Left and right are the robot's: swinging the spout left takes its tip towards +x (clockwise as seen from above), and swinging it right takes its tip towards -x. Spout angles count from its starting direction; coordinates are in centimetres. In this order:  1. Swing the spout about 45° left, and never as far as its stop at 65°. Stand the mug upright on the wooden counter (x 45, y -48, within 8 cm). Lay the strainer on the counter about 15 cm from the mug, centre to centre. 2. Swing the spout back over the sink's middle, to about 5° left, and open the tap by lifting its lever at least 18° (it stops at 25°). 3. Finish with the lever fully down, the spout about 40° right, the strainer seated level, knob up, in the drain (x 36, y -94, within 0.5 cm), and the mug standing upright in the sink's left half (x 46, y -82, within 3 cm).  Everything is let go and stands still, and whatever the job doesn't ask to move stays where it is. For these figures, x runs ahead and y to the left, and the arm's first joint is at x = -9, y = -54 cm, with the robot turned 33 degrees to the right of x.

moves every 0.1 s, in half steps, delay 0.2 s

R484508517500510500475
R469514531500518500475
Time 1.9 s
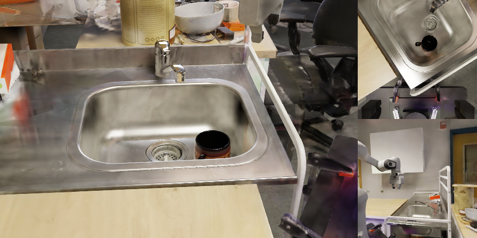C532 R539574447505600500547497588078e639500392

R440528561500532502489
R425534576500542502510
R414540585500546502500
R412540584500548500500
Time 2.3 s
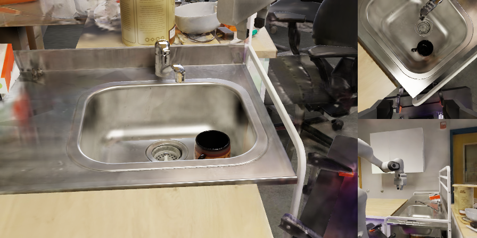C532 R527580459503600500569498573052e624495399

R410538586502548502500
R412538588502548502500
R418536581502544502500
R425534574500540500500
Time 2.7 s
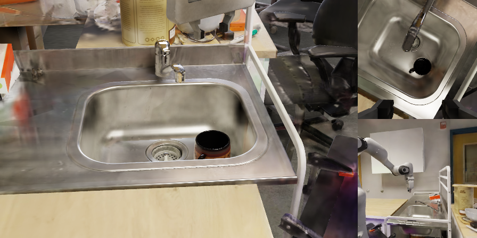C532 R511588475501600500588499548051e604493411

R445522553500530500500
R462514539500520500500
R484504517502510500500
R495502506
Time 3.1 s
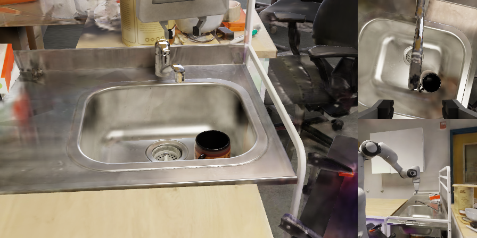C532 R500593487500600499596500526051e591496422

hold
hold
hold
hold
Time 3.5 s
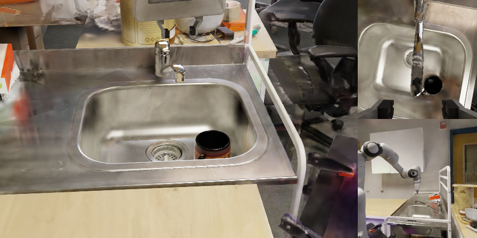C532 R499593488500600500597500525051e588497424

R497516508
R496534518500504500500
R491562533500506500500
R488578545500508500500
R488582541500506500490
R491582533500504500490
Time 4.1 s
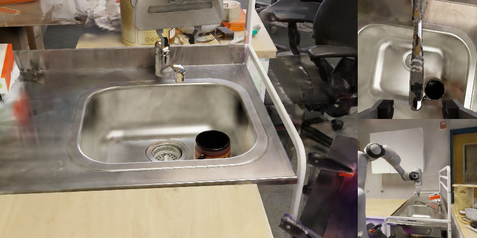C532 R498604493500600500598500521051e584500428

R494562518
R495546512500500500507
R482520502500510500486
R468504499500518500486
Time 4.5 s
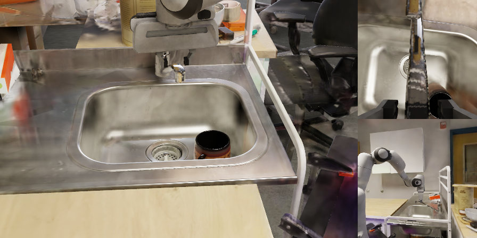C532 R496618497501600500598499518035e576505434

R442498497500530500500
R426498497500540500500
R417500505498544500500
R419500511498544500500
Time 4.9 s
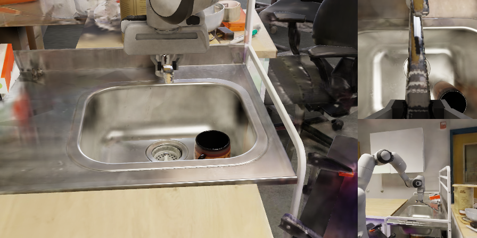C532 R487618496500600500600500498027e571508436

R422500519498542500500
R422500523500542500500
R425500531500542500500
R428500536500542500500
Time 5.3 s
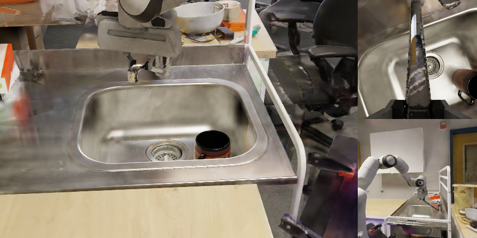C532 R470618499500600499593500462027e560518439

R447500531500532498500
R464500525500522498500
R485500513500510500500
R493500507
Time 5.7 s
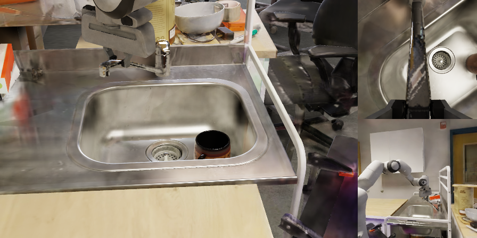C532 R461619504501600500583499444027e554525441

hold
hold
hold
hold
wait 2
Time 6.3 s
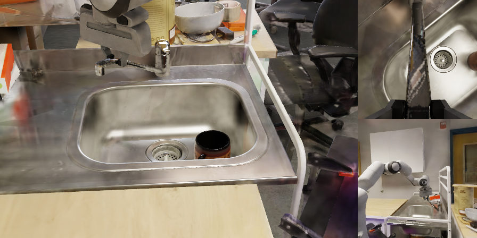C532 R460618505500600500583500444027e553526441

hold
R500474500500500500518
R500448500500500500518
R519440486500504498510
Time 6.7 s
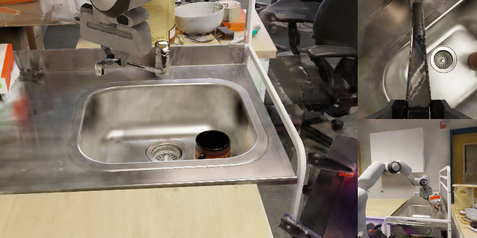C532 R460618505500600500583500444035e554525441

R539452473500508498500
R573492450500516498500
R596512438500522500500
R615522424500524500500
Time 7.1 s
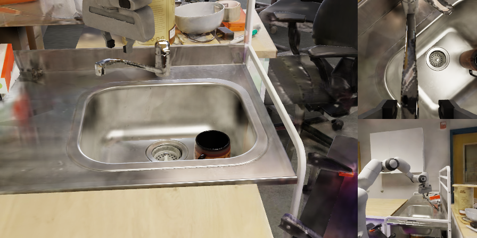C532 R466608501501600499579499439044e560517436

R618518420502526502500
R617526424502528500500
R619538428502530500500
R602572455502520500494
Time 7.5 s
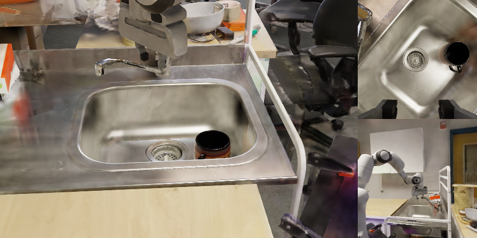C532 R492614484500600499563499422044e574504428

R589596474502510500494
R560614501
R541614516500500502506
R520584518
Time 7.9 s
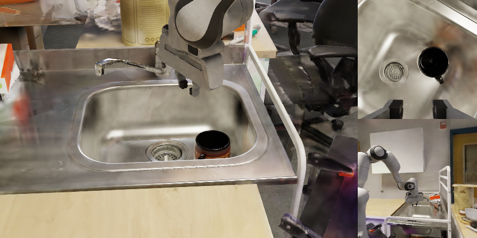C532 R508631480501600500557499418038e577502427

R515558509e463526513
R504518498e484508497
R498502496
hold
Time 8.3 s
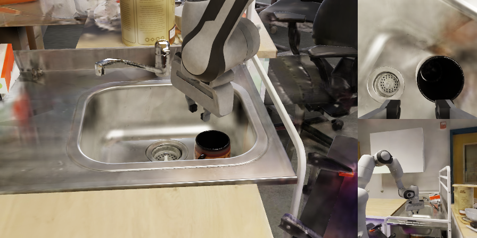C532 R511644483500600500557500418036e569507431

R504500498
R504500496
R502500496
hold
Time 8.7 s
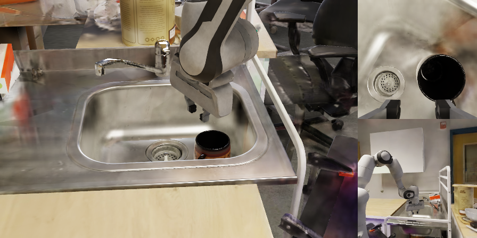C532 R511644483500600500557500418036e569508431

hold
hold
hold
hold
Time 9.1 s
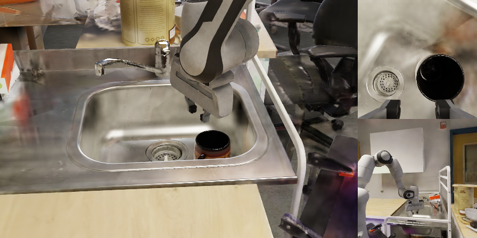C532 R511644482500600500557500418036e568509432

R510524505
R517548512
R517582514
R507596511
R498580504
R496560504
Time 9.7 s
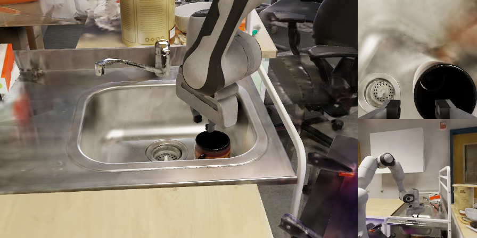C532 R514657484500600499557499418036e563514436

R496524504500500500464
R498508502500500500464
R498500502500500500479
R500500500500500500492
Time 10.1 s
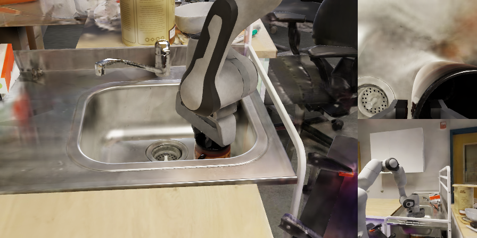C532 R514665484500600499557499418009e558520440

R500500502500500500492
R500500502500500500492
hold
hold
hold
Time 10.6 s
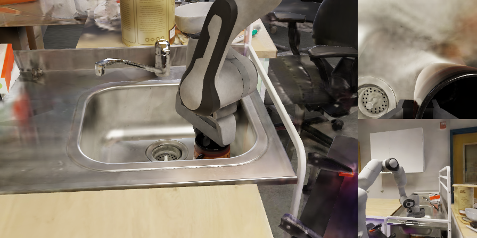C532 R514665484500600499557499418009e558520440

hold
R500474500
R500450500
R500406498
R502382496
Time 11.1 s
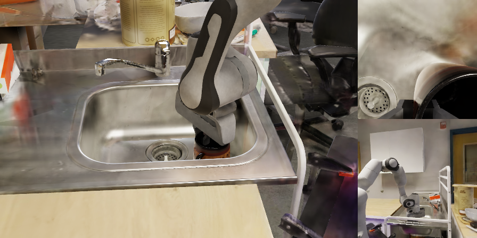C532 R514661485500600499557500418009e561516437

R499370486
R496370476
R483384448500490498492
R474396429502480498492
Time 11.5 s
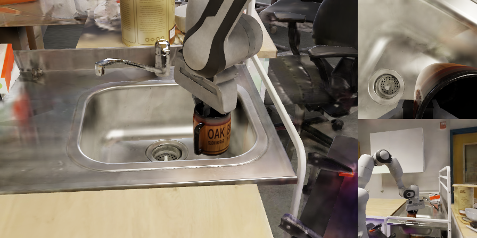C532 R512632481500600499559499419009e576503427

R463426404502470500492
R457446394502466500492
R452468385500466500492
R450472387500466500492
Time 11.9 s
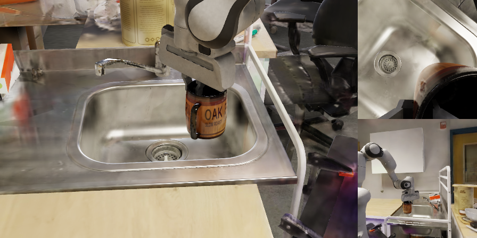C532 R503618461500600500575500434009e587497418

R448480385500468500492
R448484385500470498492
R448492385502470498492
R446496385502470500492
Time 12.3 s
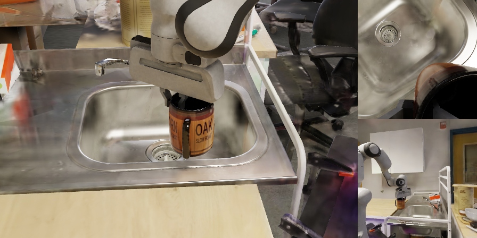C532 R494614439500600499588500452009e587496414

R446500387500468500492
R444500384500468500492
R442500386500470500492
R442500384500468500492
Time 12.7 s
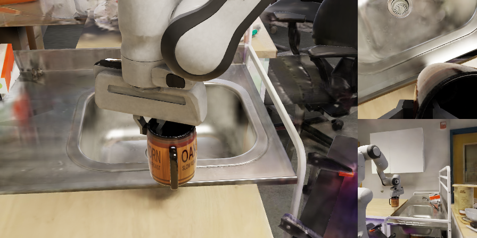C532 R483614415500600499597500474009e582498409

R444500384500468500492
R444498386502468500492
R453512403502472500492
R461526422502476498492
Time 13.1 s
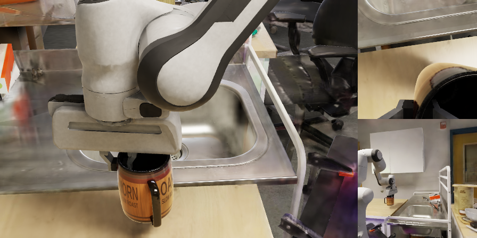C532 R472614389500600499600500499009e573502405

R476542460500488500492
R486546483
R496538500
R498528502
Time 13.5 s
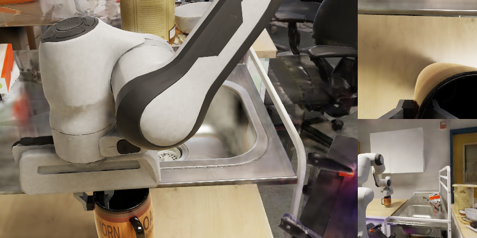C532 R467621378501600499600499509009e565507402

R498510502
hold
R498500502502500500521
R498500502502500500521
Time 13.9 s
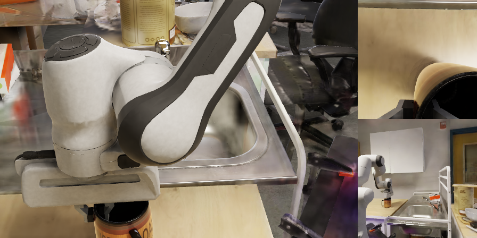C532 R467625378500600499600500509009e562508401

R500500502500500500520
hold
hold
hold
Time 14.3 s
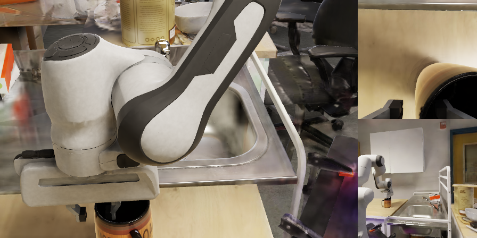C532 R467625379501600500600499509027e562508401

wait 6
R500474500
R500448500
R503424510
R506424523
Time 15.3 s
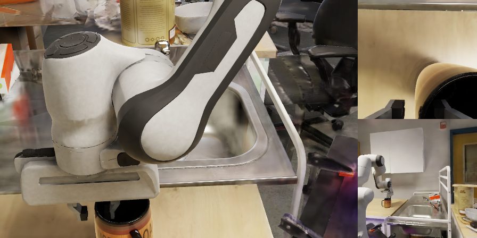C532 R466621379500600499600500509028e565507402

R513464559
R518498584
R526528615
R525530623
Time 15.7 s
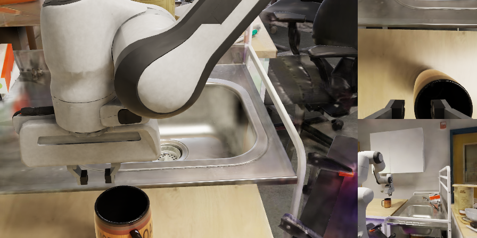C532 R469612389501600500600499509028e571503405

R526530629
R527530627
R525534625
R523536625
